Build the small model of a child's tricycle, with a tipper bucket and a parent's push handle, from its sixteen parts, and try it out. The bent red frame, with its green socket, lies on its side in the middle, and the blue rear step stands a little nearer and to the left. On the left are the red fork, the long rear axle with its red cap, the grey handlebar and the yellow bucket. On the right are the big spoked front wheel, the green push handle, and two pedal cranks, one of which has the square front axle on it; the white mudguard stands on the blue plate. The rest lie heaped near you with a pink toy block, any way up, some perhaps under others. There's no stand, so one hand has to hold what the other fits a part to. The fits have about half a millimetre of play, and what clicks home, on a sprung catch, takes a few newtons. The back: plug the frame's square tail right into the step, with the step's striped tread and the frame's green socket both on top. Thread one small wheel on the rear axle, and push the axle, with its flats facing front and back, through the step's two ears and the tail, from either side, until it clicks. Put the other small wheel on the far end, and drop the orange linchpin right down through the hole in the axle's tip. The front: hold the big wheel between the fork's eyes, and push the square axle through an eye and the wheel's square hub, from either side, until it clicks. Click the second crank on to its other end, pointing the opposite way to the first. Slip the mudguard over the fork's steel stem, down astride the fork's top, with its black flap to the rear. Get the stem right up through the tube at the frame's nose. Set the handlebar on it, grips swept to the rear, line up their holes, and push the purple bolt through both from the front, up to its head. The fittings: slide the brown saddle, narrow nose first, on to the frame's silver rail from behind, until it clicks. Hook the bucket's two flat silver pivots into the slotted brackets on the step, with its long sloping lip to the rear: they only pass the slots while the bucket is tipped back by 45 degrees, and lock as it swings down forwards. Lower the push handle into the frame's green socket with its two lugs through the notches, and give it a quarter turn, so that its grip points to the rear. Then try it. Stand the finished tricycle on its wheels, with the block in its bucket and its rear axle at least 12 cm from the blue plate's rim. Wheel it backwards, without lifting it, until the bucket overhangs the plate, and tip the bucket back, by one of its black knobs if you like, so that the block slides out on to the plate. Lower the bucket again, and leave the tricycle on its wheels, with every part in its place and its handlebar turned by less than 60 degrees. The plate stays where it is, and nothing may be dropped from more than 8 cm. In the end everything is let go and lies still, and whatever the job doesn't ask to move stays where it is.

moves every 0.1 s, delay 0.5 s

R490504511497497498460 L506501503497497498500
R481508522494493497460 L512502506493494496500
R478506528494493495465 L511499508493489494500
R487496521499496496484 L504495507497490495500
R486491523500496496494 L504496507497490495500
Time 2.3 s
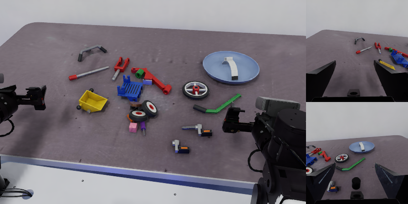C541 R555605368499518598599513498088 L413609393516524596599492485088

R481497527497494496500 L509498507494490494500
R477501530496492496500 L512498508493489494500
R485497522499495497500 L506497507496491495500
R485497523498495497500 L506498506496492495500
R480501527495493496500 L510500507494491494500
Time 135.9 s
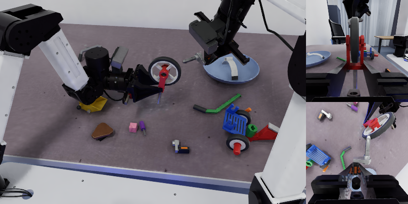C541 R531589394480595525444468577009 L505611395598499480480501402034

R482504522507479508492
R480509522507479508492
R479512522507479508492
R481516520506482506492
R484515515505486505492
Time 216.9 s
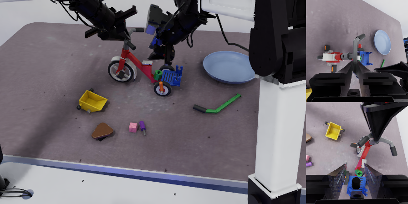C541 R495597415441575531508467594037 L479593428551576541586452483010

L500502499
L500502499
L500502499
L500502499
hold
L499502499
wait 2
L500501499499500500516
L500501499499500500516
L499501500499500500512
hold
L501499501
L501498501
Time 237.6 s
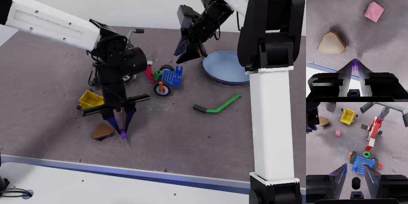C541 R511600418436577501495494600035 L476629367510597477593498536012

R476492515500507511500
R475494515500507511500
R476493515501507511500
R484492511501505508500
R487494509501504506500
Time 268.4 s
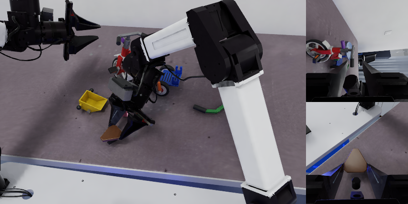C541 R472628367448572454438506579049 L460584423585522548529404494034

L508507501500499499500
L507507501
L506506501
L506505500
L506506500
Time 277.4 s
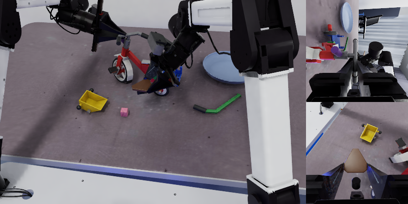C541 R494612400433574488484501599049 L477591431594527479527404496010

R513500529501512501490
R509502526500511501490
R508502524500510501490
R508501521501509501490
R506501515501507501490
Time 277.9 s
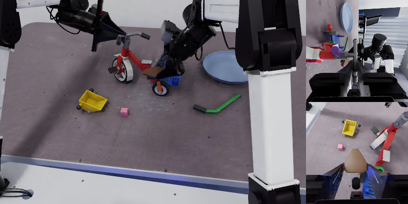C541 R501610412432573502503501600049 L477591431594527479527404496010

R502501513501505500490
R499503512500505500490
R498503512500504500490
R498502512501504501490
R498501512501504501490
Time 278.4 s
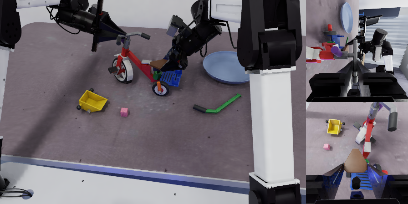C541 R505611421432572512517500599049 L477591431594527479527404496010

R498501512501504501490
R499502510501503500490
R499501507
R499500505
R500500504
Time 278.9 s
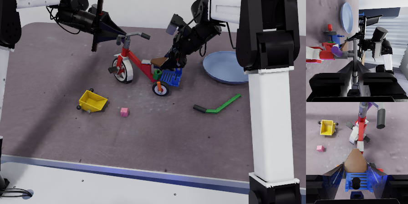C541 R505612425432572515522500597049 L477591431594527479527404496010

R500500504
R500500504
R500500503
hold
hold
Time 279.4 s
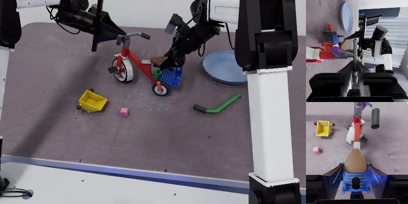C541 R505612427432572517524500597049 L477591431594527479527404496010

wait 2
R499501500499500500490
R498501500498500499490
R498501499496500499490
R498501498496500499490
R497501498497500499490
R495501499
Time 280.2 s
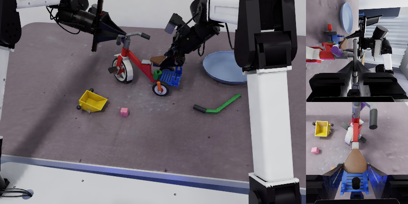C541 R504612428432571518525499597049 L477591431594527479527404496010

R493500500
R493501500
R494501500
R495500499
R496500499
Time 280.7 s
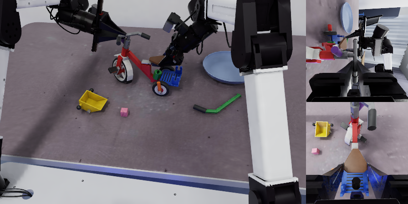C541 R503612428434573516525502597049 L477591431594527480527404496010

R497499499
R497499499
R497499499
R497499499
R497499499
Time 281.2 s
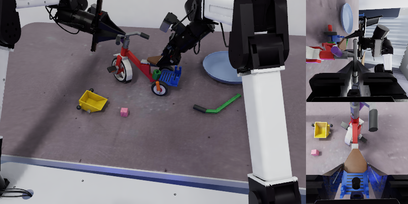C541 R502613428434573515525503597049 L476591431594528480527404496010

R497499499
R498499499
R498499499
R498499499
R498499499
R498499499
R498499499
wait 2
R501500499
R504500498
R504500498
R509500499
R513500499
R512501499
R510501499
R510500500
R510500500
R509501500
R509500500
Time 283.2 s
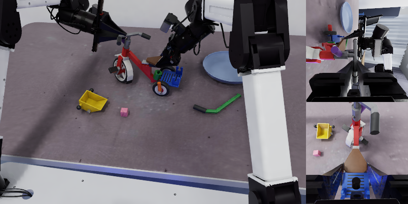C541 R501613427432572514524504597049 L477591430594527479527404496010

R508500501
R505501501
R503502502
R502502501
R502502501
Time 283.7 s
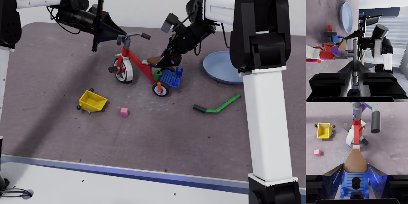C541 R502612427432572514524504597049 L477591430594527479527404496010

R502502501
hold
hold
hold
hold
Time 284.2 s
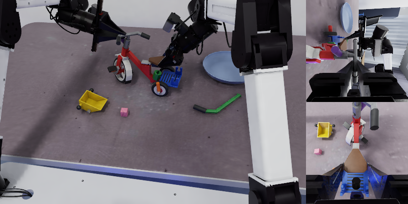C541 R504612427433573514525504597049 L477591431594527480527404496010

R499500500499501499490
R498500500
R496499500499502499490
R496499500
R495499500
R495498500
R497499500
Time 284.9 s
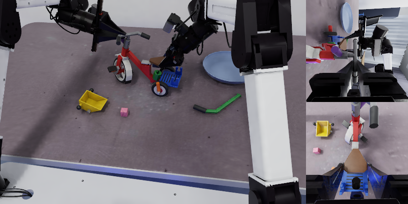C541 R504613427434574515526503597049 L477591431594527480527404496010

R497499500
hold
R498500501
R499500501
R499501502
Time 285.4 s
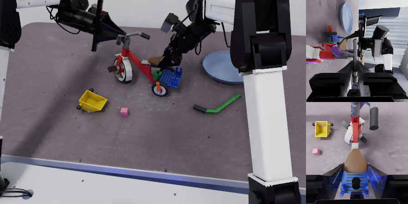C541 R503613427435574515527504596049 L477591431594527480527404496010

R499500502
R498499502
R498499500
R498499499
R498500498
R497500498
R496501500
R494500501
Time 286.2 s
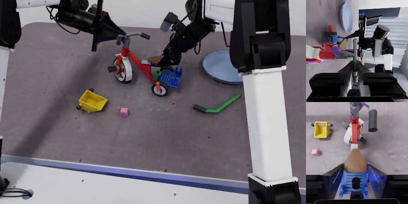C541 R503612428435574516527503596049 L477591431594527480527404496010

R494500501
R495500500
R495500500
R495500500
R495500500
R495500500
R496500500
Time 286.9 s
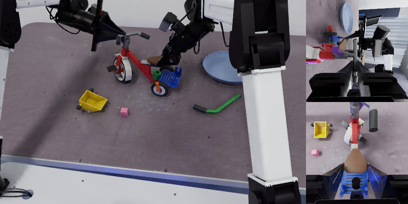C541 R502612428436575516527503596049 L476591431594528480527404496010

R497500500
R498500499
R498500499
R498500499
R498500499
R498500499
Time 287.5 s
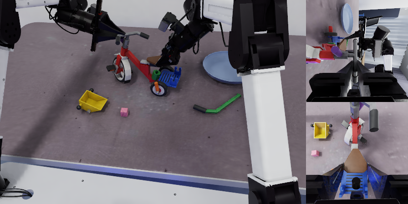C541 R502613428435575516528504596049 L476591431594528480527404496010

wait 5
R502499499
R504499498
R505499498
R508498498
R510498497
R510499498
R509499500
R509500501 L498500502
R510500501 L498500502
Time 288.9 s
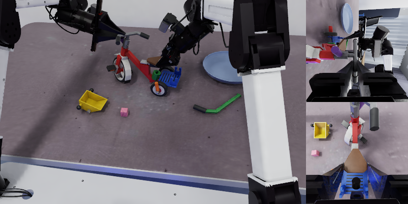C541 R502613428434574515527505596049 L476591431594528480527404496010

R510500501 L498500502
R509500501 L498500501
R507500500 L498500501
R506501500
R504501501
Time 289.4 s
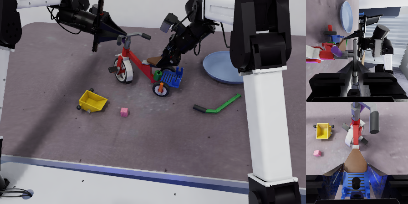C541 R502612427433573515527505596049 L477591430594527479527404496010

R503502501
R502502501
hold
hold
hold
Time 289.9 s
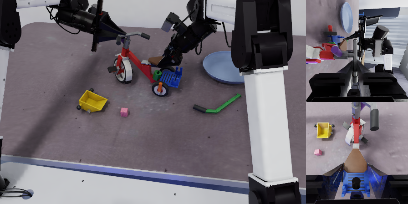C541 R503612427434574515527505596049 L477591431594527479527404496010

hold
R498500500501501501490
R495500500502502503490
R496498501502502502490
R497497502
R497497501
R498498500
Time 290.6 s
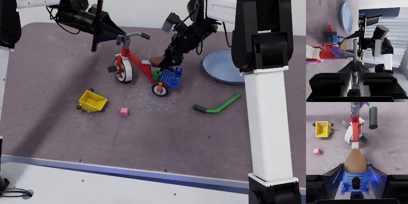C541 R504613427435574515527504596049 L477591431594527479527404496010

R498498500
R498498501
R498498501
hold
hold
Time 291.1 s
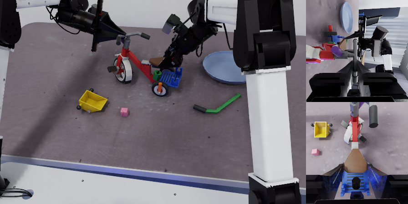C541 R504613427434573518529503596049 L477591431594527479527404496010

hold
hold
hold
hold
hold
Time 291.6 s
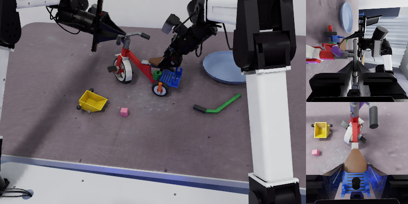C541 R503612427434573518529503596049 L477591431594527479527404496010

R500500499
R500499499499499500490
R500499499
R500501498
R500503498
R500503498
R500502499
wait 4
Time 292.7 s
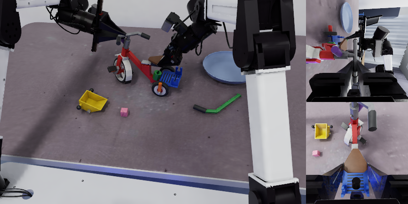C541 R503612427434573518529503596049 L477591431594527479527404496010

hold
R499499500501499501490
R497499500
R496500501
R495500502
R493500503
R495500502
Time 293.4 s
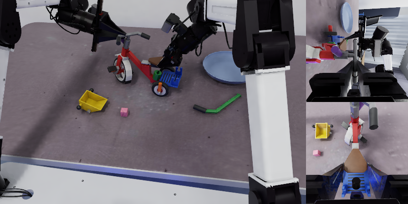C541 R503612427434573517529504596049 L477591431594527479527404496010

R497500501
hold
hold
hold
hold
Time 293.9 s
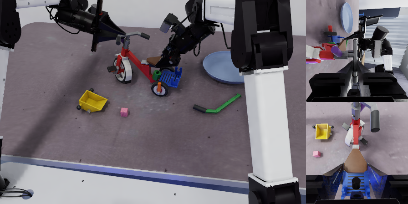C541 R501613427433572516527503596049 L476591431594528480527404496010

R496499502
R492499503
R491499503499500500490
R490499503
R489500503
R490500503 L502500499
R490499502
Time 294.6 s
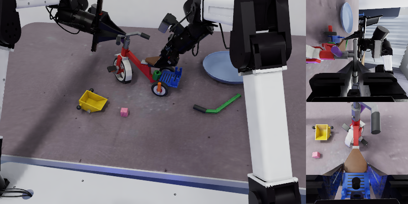C541 R500613428433573517528504596049 L476591431594528480527404496010

R491499502
R494500502500500499490
R494500502
R493499502
R491499502
